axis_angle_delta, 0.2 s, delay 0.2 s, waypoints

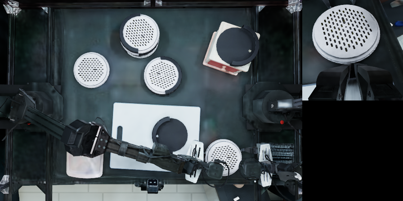R -209 -373 18, -2 39 -92, -100 -1 1, 51. L -208 -207 12, -12 -59 -80, -98 19 0, 4. Camera 2 -5 867, 3 1 -100, 0 -100 -1

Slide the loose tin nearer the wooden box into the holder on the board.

right position: 0.4 1.4 0.0; rotation: 0.53 -0.60 -0.59 1.6; gripper: 5.0
left position: 1.0 -1.0 0.6; rotation: -0.44 -0.57 0.70 0.9; gripper: 0.3
